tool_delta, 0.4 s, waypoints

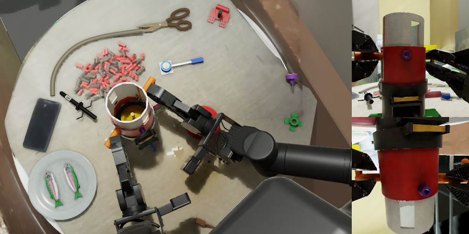R -59 859 257, -83 -23 51, 20 -97 -11, 16. L -138 852 130, -29 2 96, -1 100 -3, 16. Camera 1005, 0 98 22, 100 0 0

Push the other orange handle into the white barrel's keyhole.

R500506501500500500484 L500493500500500500484
